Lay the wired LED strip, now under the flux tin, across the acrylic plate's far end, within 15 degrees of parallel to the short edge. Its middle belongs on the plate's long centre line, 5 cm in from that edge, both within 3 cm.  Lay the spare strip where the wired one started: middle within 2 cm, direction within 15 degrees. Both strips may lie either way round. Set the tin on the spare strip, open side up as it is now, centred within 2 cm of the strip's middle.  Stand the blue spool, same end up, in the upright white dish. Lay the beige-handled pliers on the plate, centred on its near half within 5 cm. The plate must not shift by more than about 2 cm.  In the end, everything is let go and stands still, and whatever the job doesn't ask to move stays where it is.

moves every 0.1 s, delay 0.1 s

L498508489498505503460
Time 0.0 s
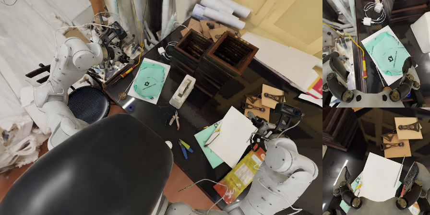C574 R619645283529559575593500464122e582652174 L463639364561560552563503422120e367647303

L496517478496510505460
L492529462494518509460
L489538450493523512460e486504482
L488542446493524514467e483498481
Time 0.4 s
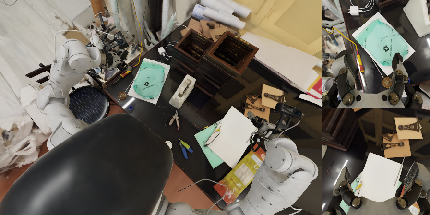C574 R619645283529559575593500464122e582652174 L461648352564569535545503411070e366651301

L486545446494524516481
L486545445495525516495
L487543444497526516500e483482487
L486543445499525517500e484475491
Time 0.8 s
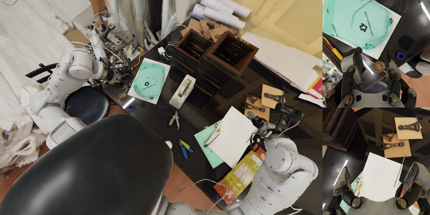C574 R619645283529559575593500464122e582652174 L456665330555583507510502401044e361649295

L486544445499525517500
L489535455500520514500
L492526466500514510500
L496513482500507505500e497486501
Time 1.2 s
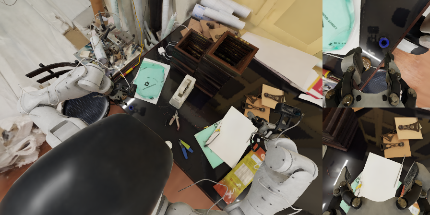C574 R619645283529559575593500464122e582652174 L452680311537593493479501402044e357642293

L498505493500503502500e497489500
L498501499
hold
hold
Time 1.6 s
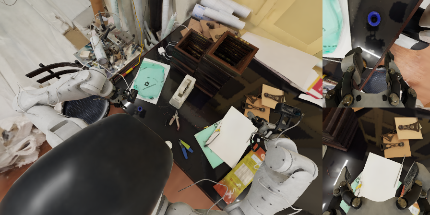C574 R619645283529559575593500464122e582652174 L451682308533594492475500403044e356639293

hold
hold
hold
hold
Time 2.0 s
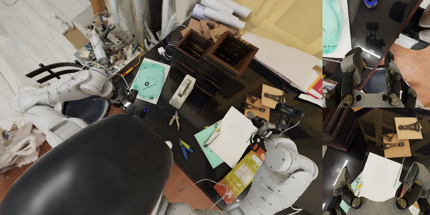C574 R619645283529559575593500464122e582652174 L451682308533594492475500403044e356638294

hold
L512500499500497500500
L524500498500495500500
L539501495500492501500
L551501495500489501500
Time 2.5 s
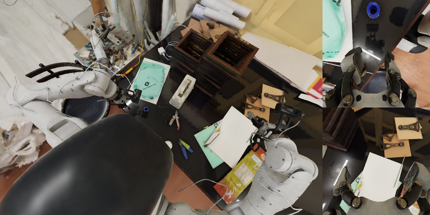C574 R619645283529559575593500464122e582652174 L459682307536593493481499402044e360627299

L540503498502492503500
L529504499502495503500
L515502499501497501500
L505501501
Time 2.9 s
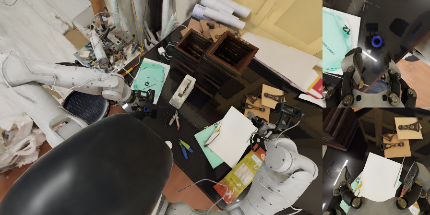C574 R619645283529559575593500464122e582652174 L474682305535594497492500400044e377598309

hold
hold
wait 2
L503507499
L507515496
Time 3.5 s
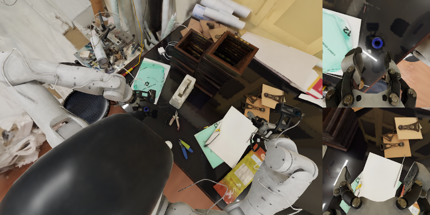C574 R619645283529559575593500464122e582652174 L475683305535594498492501400044e380596310

L508522495
L508525495
L505521497
L503515499
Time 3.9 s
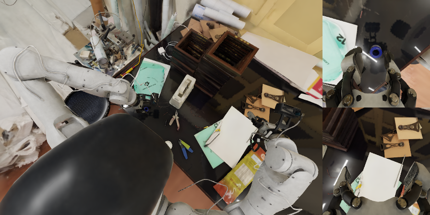C574 R619645283529559575593500464122e582652174 L478690303535594498492501400044e386595313

L503509500
L502506500
L501503500
hold
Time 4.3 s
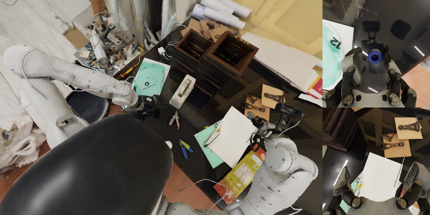C574 R619645283529559575593500464122e582652174 L479694303535594498492500400044e390595315

hold
hold
hold
L500500501500500500460
L500500501500500500460
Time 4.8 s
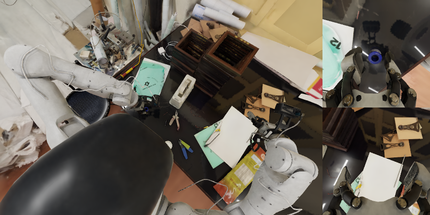C574 R619645283529559575593500464122e582652174 L479694303535594498492500400038e390595315

L500500500500500500469
L500501499499500500471
L500501500499500500471
L499500500500500500471
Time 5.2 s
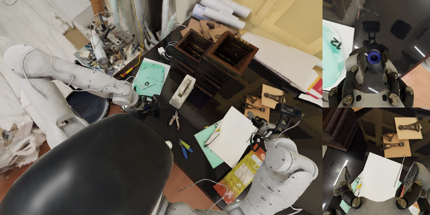C574 R619645283529559575593500464122e582652174 L480694303535594498492500400030e390595315

hold
hold
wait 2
L502492496500501501490
L505483492500503501490
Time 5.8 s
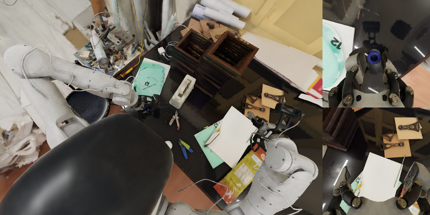C574 R619645283529559575593500464122e582652174 L479694303534594497493500400030e391595315

L519482473500510499490
L529488456501516499490
L533494444501519500490
L534497442500520500490
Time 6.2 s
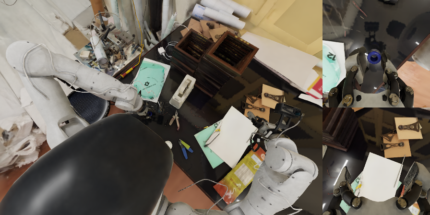C574 R619645283529559575593500464122e582652174 L487688291533594492478500402030e401590315

L535495442500520499490
L536493442500520499490
L536491443500520499490
L535489445500519500490
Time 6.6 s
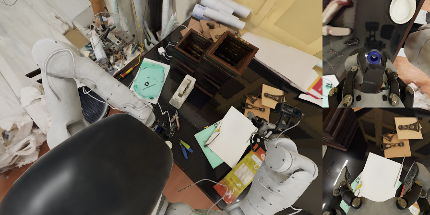C574 R619645283529559575593500464122e582652174 L500687268530594484452500412030e424586314

L527491458500514500490
L520493470500510499490
L510496486500504499490e513494490
L504498495e504494493
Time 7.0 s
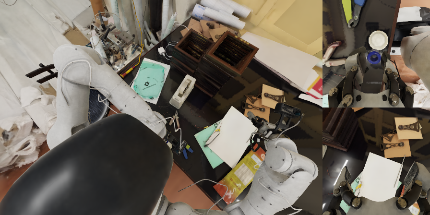C574 R619645283529559575593500464122e582652174 L509684252526594479437500422030e439584309

L502499501
hold
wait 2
L505507493
L510515487499501500490
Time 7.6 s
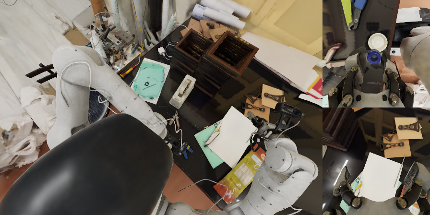C574 R619645283529559575593500464122e582652174 L510684252527594479437501422030e441583307

L507519488
L505518494
L502514497
L501509498e508500495
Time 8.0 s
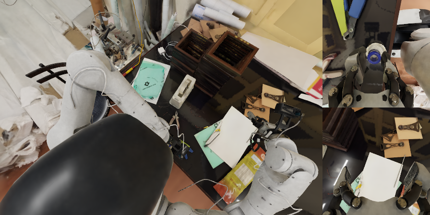C574 R619645283529559575593500464122e582652174 L513690248527594478436500423030e448586306

L501504499e504498496
hold
hold
hold
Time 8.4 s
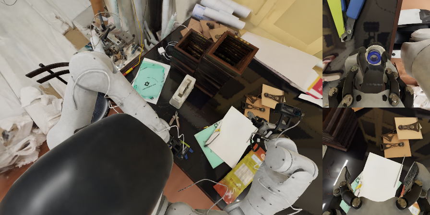C574 R619645283529559575593500464122e582652174 L513692247527594478436500423030e449586305

hold
L500500501500500500514
L500500500500500500510
L503494506501502501508
L506488511502504502500
L517489527506512505500
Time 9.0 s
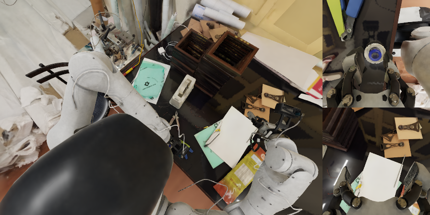C574 R619645283529559575593500464122e582652174 L513691249524594478434499424039e449586304

L523493540509519508500
L525495542512522508500
L521495535513524508500
L518494528514525507500
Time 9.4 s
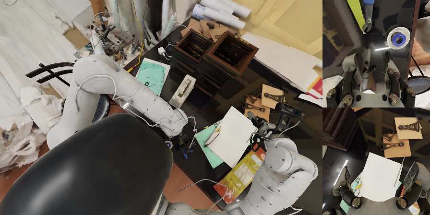C574 R619645283529559575593500464122e582652174 L520688263508599487415499447039e454586301

L516493526515525506500
L514493522515524504500
L514493519514523503500
L510494513511518502500
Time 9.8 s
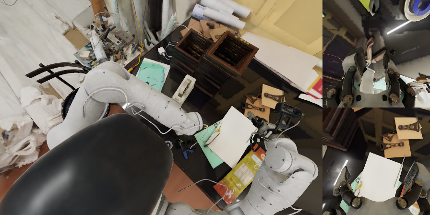C574 R619645283529559575593500464122e582652174 L526685274498600508402500481039e461587294

L507496508507512501500
L502499503503506500500
hold
hold
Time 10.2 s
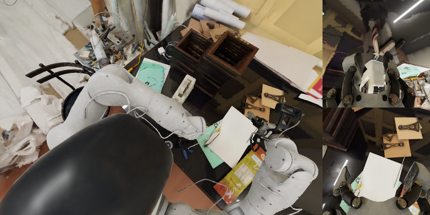C574 R619645283529559575593500464122e582652174 L529684277499598517400500495039e463587292

hold
hold
L500509497500500500493
L501517496500500500493
L500524497
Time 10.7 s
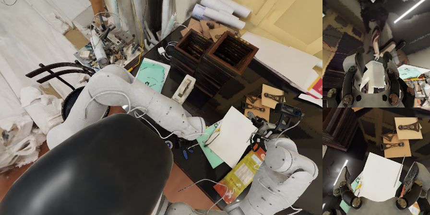C574 R619645283529559575593500464122e582652174 L529686276500599517400500495035e464588293

L500525500
L499520501
L499514502
L500509502
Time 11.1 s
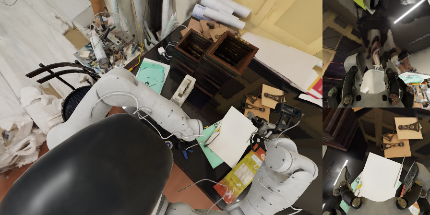C574 R619645283529559575593500464122e582652174 L529694276499599517400500496032e467593294

L500507501
L500504501
Le500505504
Le500504504
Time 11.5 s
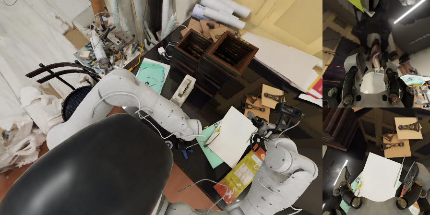C574 R619645283529559575593500464122e582652174 L529696277499599517400500496032e467595294

hold
hold
hold
L500499500500500500468
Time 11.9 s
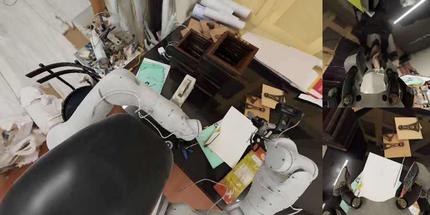C574 R619645283529559575593500464122e582652174 L529696277499599517400500496032e467596295

L500499500500500500468
L500499500500500500481
L500500500500500500482
L500500500500500500482
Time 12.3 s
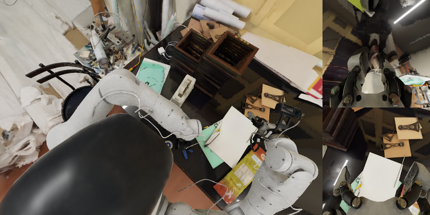C574 R619645283529559575593500464122e582652174 L529696277499599517400500496019e467595295

L500500500500500500482
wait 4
L500488499
L499477497
L481472510500493499490
L461473523501486500490
L450484539502482500490
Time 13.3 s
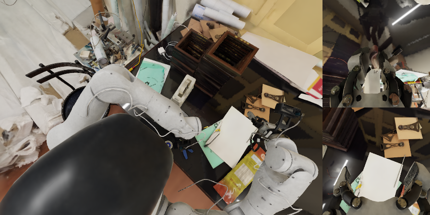C574 R619645283529559575593500464122e582652174 L523688278498599516401499488019e461589296

L448495544501481500490
L450501551500480501490
L456500555500480501490
L462500560500479500490
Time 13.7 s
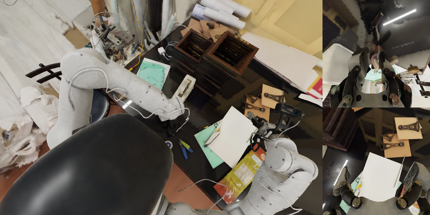C574 R619645283529559575593500464122e582652174 L504685297493599515407500462019e444583305

L467501562500479500490
L469502563500479500490
L470502564500479500490
L475511552500483500490
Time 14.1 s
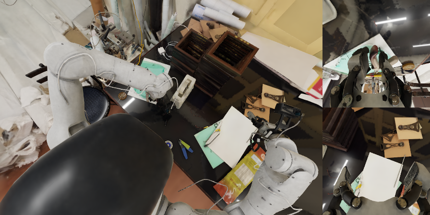C574 R619645283529559575593500464122e582652174 L491685321489599513422500437019e430584312

L481519540500487500490
L489522519500493501490
L495519507
L499514500
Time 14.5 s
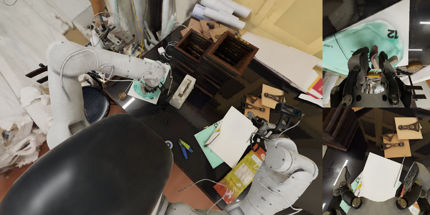C574 R619645283529559575593500464122e582652174 L485692335487599512432500426019e426589316

L500509500e500508505
L500505500
L501502500
hold
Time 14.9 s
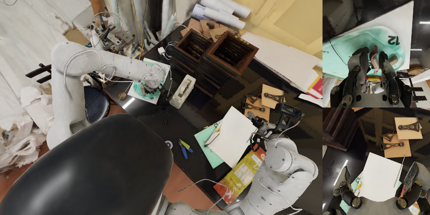C574 R619645283529559575593500464122e582652174 L484695335487598511432499426019e427591317

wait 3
L500500500500500500514
L500500500500500500514
L497491499500497499512
L494483499499494499500
